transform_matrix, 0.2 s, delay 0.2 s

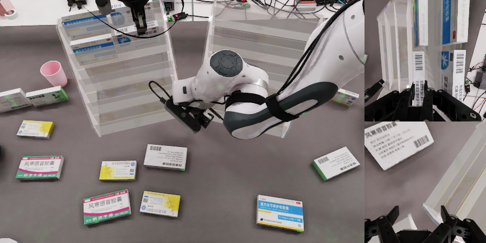R 449 16 54, 22 28 -94, 57 74 35, 88. L 605 143 293, 20 8 -98, 95 24 21, 22. Camera -23 2 799, 52 3 -86, 0 -100 -4
right matrix: -0.790 0.574 0.216 0.449 0.613 0.740 0.276 0.016 -0.001 0.351 -0.937 0.054; gripper: 0.088
left matrix: -0.253 0.947 0.200 0.605 0.967 0.242 0.078 0.143 0.026 0.213 -0.977 0.293; gripper: 0.022

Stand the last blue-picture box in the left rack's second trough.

right matrix: -0.791 0.576 0.206 0.449 0.612 0.743 0.272 0.017 0.004 0.341 -0.940 0.045
left matrix: -0.254 0.950 0.184 0.601 0.967 0.248 0.053 0.138 0.005 0.191 -0.981 0.293; gripper: 0.021
